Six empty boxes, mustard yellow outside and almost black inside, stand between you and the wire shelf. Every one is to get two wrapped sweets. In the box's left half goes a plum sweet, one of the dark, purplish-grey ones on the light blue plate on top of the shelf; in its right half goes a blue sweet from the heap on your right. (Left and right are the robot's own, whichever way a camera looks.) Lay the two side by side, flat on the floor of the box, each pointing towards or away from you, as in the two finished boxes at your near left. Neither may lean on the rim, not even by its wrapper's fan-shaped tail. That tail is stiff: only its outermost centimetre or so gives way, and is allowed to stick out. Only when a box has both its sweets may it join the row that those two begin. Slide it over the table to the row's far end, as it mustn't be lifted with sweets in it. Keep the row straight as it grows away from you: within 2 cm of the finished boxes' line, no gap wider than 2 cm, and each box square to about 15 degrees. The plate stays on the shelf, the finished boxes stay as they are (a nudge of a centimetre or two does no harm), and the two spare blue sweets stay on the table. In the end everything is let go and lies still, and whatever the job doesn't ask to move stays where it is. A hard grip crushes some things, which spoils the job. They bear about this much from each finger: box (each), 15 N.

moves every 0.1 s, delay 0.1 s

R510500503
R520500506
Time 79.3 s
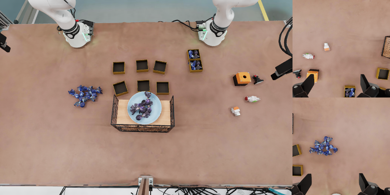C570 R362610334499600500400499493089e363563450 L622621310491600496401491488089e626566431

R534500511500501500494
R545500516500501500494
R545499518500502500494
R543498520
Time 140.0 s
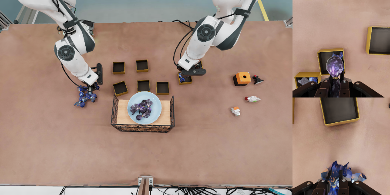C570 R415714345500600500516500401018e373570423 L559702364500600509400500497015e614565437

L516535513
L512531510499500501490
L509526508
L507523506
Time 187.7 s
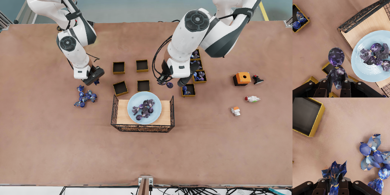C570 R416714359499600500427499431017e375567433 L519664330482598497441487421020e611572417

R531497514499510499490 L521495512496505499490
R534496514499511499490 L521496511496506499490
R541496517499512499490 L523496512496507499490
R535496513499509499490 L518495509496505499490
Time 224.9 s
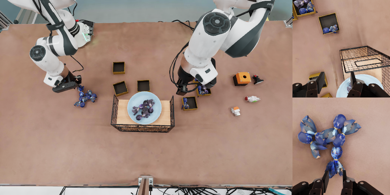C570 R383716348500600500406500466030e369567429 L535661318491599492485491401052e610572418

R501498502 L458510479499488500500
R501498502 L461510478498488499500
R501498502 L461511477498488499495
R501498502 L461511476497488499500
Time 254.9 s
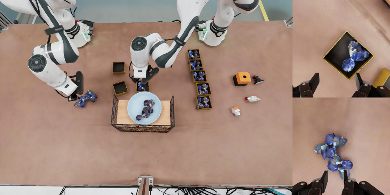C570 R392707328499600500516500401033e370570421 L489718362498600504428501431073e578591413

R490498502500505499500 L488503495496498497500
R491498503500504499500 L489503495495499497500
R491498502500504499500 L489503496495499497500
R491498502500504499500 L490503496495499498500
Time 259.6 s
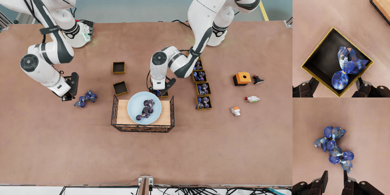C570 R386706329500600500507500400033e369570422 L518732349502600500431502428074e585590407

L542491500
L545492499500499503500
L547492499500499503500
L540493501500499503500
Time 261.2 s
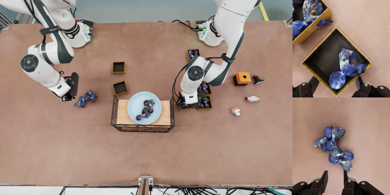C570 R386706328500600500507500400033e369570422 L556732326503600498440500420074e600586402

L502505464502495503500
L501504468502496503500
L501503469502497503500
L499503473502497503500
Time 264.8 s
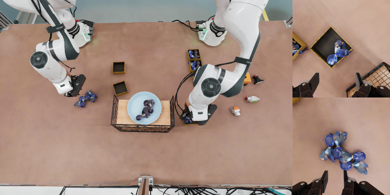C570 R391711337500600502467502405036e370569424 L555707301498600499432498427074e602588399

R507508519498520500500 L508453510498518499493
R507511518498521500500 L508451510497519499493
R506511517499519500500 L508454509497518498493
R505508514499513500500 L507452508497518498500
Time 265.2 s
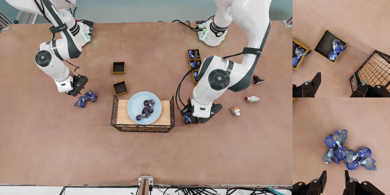C570 R392715341500600501450501413039e371569424 L555694301496600498419496441067e605583403

R504504510499508500500 L506451507497519498500
R503502506499505500500 L506457506497517498500
R503500505499504500500 L503456504496519498495
R503500505499503500500 L501455503496521498495
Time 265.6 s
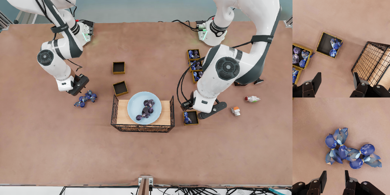C570 R393716343500600501445501417038e371569424 L554681302495600497410494458066e608579407

R503500505499503500500 L501463502497517497495
R503500505 L497462501496518497500
R502499504 L493461499496520497500
R500498503 L486461498495524497494
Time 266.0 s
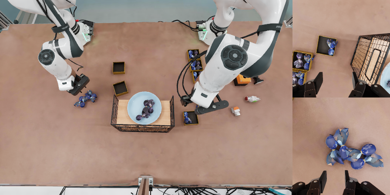C570 R394717343500600500443501418038e371569424 L551670303493600496403492477061e608577410

R499497501 L481461497495525497494
R498497500 L475468495494525496492
R498497500 L470476493494525496500
R498497500 L469487491494522495500
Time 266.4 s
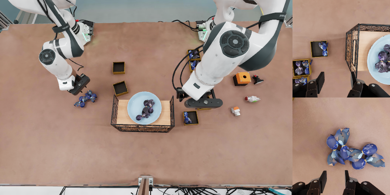C570 R394717344500600500442500418038e371569424 L543659303491599495400491503054e607577410

R499497501 L468497488495519495500
R499498501 L464505486495518495500
R499499501 L460509485495519495500
L467509485495515496500
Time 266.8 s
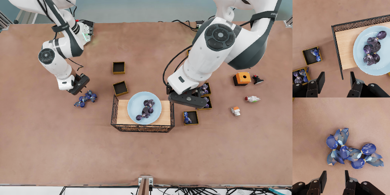C570 R394716344500600500442500418038e371569425 L532656303490599494403491524053e604580407

L466511485494516496493
L465513485494517496493
L469511486494516496493
L466515486494517496500
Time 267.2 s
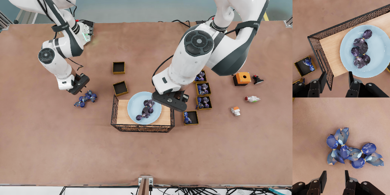C570 R394716344500600500442500418038e371569425 L520660301489599494409492541047e599586403

L465519486493518496500
L469518486493516496500
L469520487493516496494
L472519486493515496494
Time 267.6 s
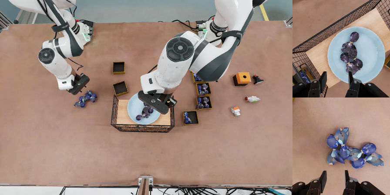C570 R394716344500600500442500418038e371569425 L510665300489599493418494557046e594592399

L474518486493513497494
L477515486494511497500
L483511487494508497500
L486508488494507497500
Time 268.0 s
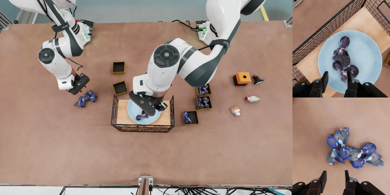C570 R394716344500600500442500418038e371569425 L503671299488599493427496568040e589599396

L489506489494505497500
L491505491494505497500
L492505491495504497500
L492505492495504498500
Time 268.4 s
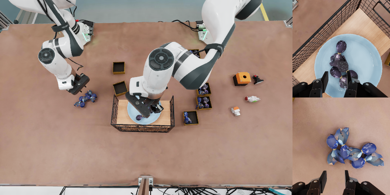C570 R394716344500600500442500418038e371569425 L500674298488599492431498572040e587602394

L491506491495504498500
L492506492495504497500
L493504492494503497500
L495502492495502497500
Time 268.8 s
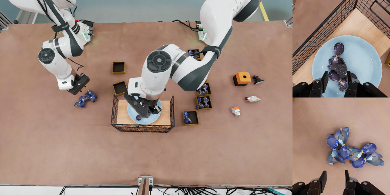C570 R393716344500600500442500418038e371569425 L498676298488599492434498575040e586604394

L496500493495501498500
L498498493495500498500
L499498493495500498500
L499499493495500498500
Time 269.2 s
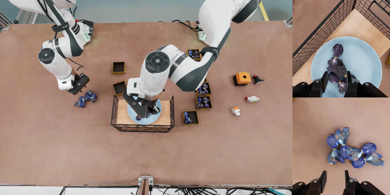C570 R393716344500600500442500418038e371569425 L498676298488599492435498576040e585605394

L498499494496500498500
L497500496497499499500
L497500497
L498501498
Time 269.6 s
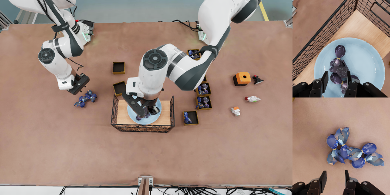C570 R393716344500600500442500418038e371569425 L498676297490599489436502576040e585605394

hold
hold
hold
hold
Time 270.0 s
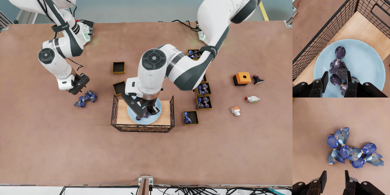C570 R394716344500600500442500418038e371569425 L497676296490599488435503576040e585606394

hold
R503508499
R506516498500501500500
R508523497500501500506
R510529496500502500506
R510530495499502500506
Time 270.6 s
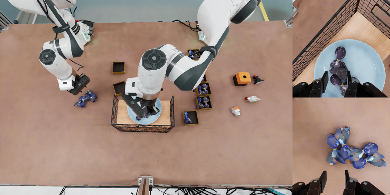C570 R394718344500600501443501418041e371570423 L497676296490599488435503576040e585606394

R509529495
R509526496
R508524496
R508522497
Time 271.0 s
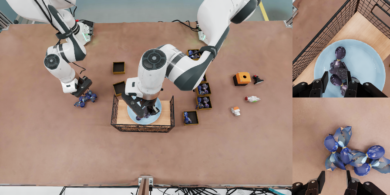C570 R394726344500600501443501418044e373572417 L497676296490599488435503576040e585606394

R508521497
R507516497 L497508496500501500500
R507512497 L494517492499502501500
R507508497 L492524490499503501500
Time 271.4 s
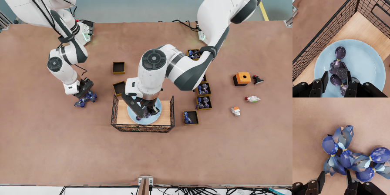C570 R394730344500600502443501418044e373575413 L497676296490599488435503576040e585606393

R506505497 L490529489498503501500
R508505496498503500500 L491529490499503500500
R511505495 L492526492499503500500
R512505494 L492522494499503500500
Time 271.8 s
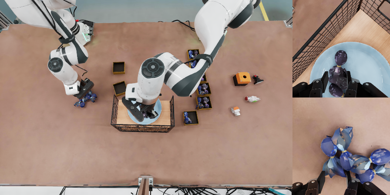C570 R395731343500600501442501418044e374575412 L496685294489599488435502576040e583611392

R512505494 L493519494498503500500
R512504493 L495511495498503500500
R511503493 L496505496498503500500
R509503495 L497500497498503500500
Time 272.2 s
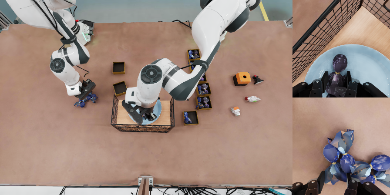C570 R398731342500600500442500419044e375576412 L494691293489599488435502576040e582615390

R506503498 L498498498498503500500
R504504500 L498498498
R503504501
R503503501
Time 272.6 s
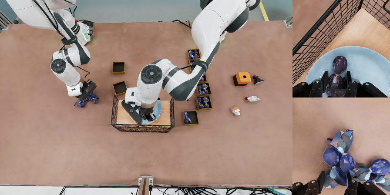C570 R399731341501600500442500419044e375576411 L494691292488598487436502576040e582615390

R503503500
R503503500501501501460 L501499500500500499460
R502502500500500501460 L501499500500500499460
R500501500500500501460 L501499500500500499460
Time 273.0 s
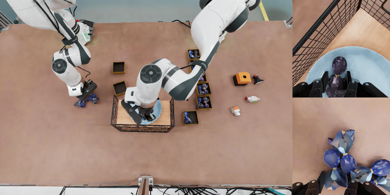C570 R400731341500600500441500419036e375576411 L494691292488598486437503577032e582615391

R499500500500500500472 L501500501501500500476
R498500500501500500478 L501501501501500500483
R498500500501500500478 L501501502501500500483
R499500500501500500478 L501501502501500500483
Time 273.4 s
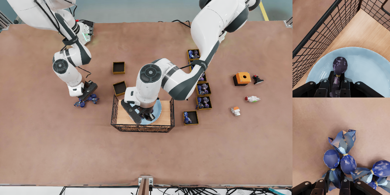C570 R400732341500600500441500419022e376577410 L493691292488598486437504577018e582615391

L501501502
L501501502
hold
hold
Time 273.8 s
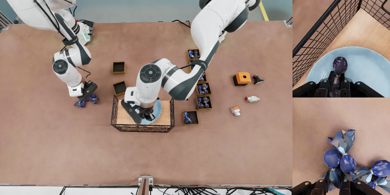C570 R400732341499600500441500419022e376577410 L494691292489598486437504577018e582615391

R500494501 L501495502
R500488501 L502489503
R500476501 L503477504
R500465501 L504466506
R500454501 L505457508
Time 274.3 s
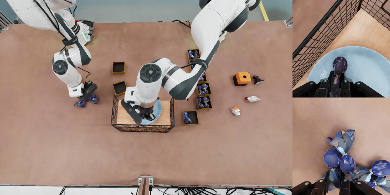C570 R399731340499600502441501419022e376576411 L494689292489598486437504577018e582614391

R500447503 L505453510
R500450505 L504459510
R501456507 L502467510
R501470508 L501480508
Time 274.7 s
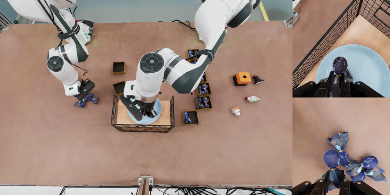C570 R399720339498600501441500419022e374573417 L496677293490598485437505577018e583610393

R501481509 L499490507
R502489510 L498496506
R502492510 L498497506
R502492510 L498497506
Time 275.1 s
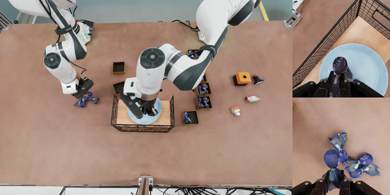C570 R399716339498600501441499419022e373571421 L496674293490598485437506577018e583608393

R501492508 L498497505
R500492506 L499498504
R500494503 L500498503
R500497501 L501499502
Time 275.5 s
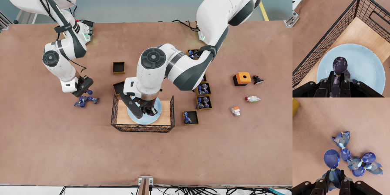C570 R399714341499600501441501419022e373570423 L495673294489598486437504577018e583608393

L501499502
R501502499 L501500502
R501503498 L501500502
R501503498 L501501501
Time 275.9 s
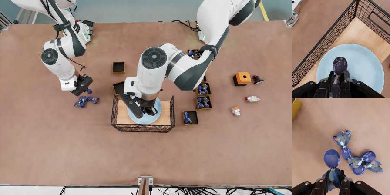C570 R399713341500600501441500419022e372569425 L495673294488598487437503578018e584608393

R501503498
R501503498
R501503498
R501503498
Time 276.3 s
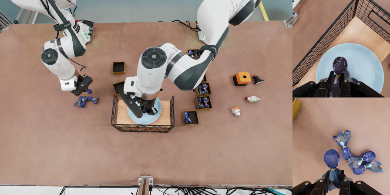C570 R399713341500600501441500419022e372569425 L496673295488598487437503578018e584607393

R501503498
R501503498
R507502503500492500490 L509494500500497500490
R512502508499485500490 L519488501500494500490
R516501512499481501490 L531480501501490500490
R516500514499481501490 L539475502501487500490
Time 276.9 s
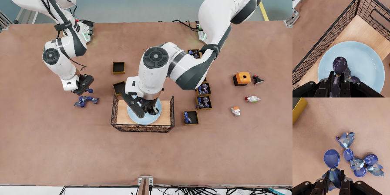C570 R401713342500600501448501414022e372569425 L498672295489599487436503576018e586605394

R514499514499481501490 L542473503501486500490
R511497514499481502490 L544475505500485500490
R510496513498482502490 L545478506500485500490
R510495514498482502490 L545480505500485500490
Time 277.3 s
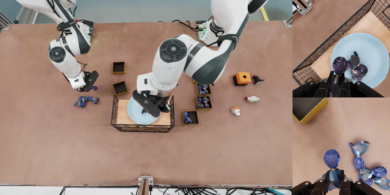C570 R406715346500600502465502406022e373569425 L510663295490599488427501568018e593595397

R506494511498486502490 L533487503499488500490
R506493512497484503490 L534489502499488500490
R507492514497482503490 L535491501499487501490
R506491514497482503490 L532493500499488501490
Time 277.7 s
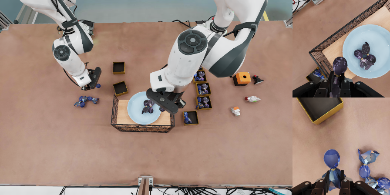C570 R410715349500600502479502402022e374569425 L523659297493599488420501560018e599587401

R508490517497479503490 L532495499499488501490
R509490518497476504490 L531497499498489501490
R510490519496474504490 L532506499498487502490
R511490519496474504490 L535515499498485502490
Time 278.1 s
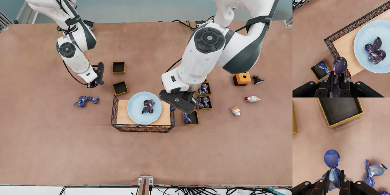C570 R415715353500600502500502400022e375569427 L533658297494599489414501551018e604582405

R507490516496480504490 L529516499498487501490
R504490514497482504490 L526522499499486501490
R503490512497482503490 L523527499498486501490
R503490512497481503490 L522532498498485502490
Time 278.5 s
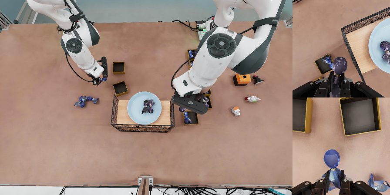C570 R420715357499600502520502402022e376568429 L544664298496599489408501540018e607579408

R501490510497485503490 L515524498498488502490
R501490511496485504490 L515526497498488502490
R502490511496484504490 L514527497498487501490
R504491513496482504490 L515532496497486501490
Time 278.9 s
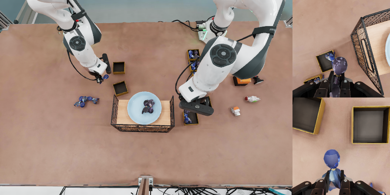C570 R423715360498600502534502406022e377568430 L551674299497599489404500529018e609578408

R502491511497486503490 L510525495497489501490
R502491510497486503490 L510527494497489501490
R502491510497484503490 L510530493497489501490
R503491511497482504490 L512535492497487501490
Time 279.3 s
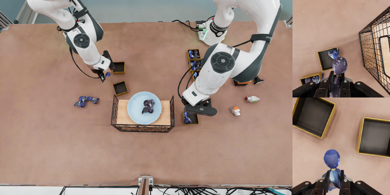C570 R426715363498600502547502412022e378568431 L556684300498599489402500517018e609578408

R501491510496486504490 L508529490497490501490
R501491511496486504490 L507532489497490500490
R501492511497484503490 L506536487497489500490
R503492512497482503490 L508542486497488500490
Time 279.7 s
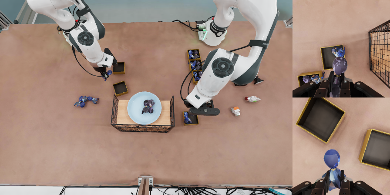C570 R429715366497600501559503419022e378568431 L561694302499599489400499506018e610579407

R500492509496486503490 L505535485496491500490
R502492509496485503490 L505537485496491499490
R503493510496483504490 L506538485496490499490
R504493511496481503490 L508541486496489499490
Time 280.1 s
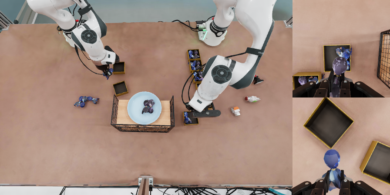C570 R432716369496600501569503428022e379568432 L565705302499599490400498495018e610581404

R507494514497478504490 L508541485496490498490
R509496516497475504490 L507541485496491498490
R511497517497473504490 L502528485496494498490
R512498517497472504490 L497516484496497497490
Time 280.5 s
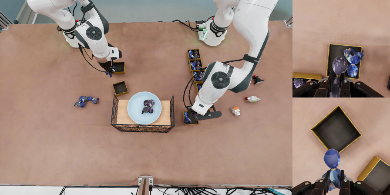C570 R436716373495600501583504444022e380568433 L570716303500600490401498484018e609584400

R512500517498471504490 L494506484495499497490
R513501516498471504490 L492500484495500497490
R507501511498479503490 L492499483495501497490
R507503509498481503490 L493500484495501497490
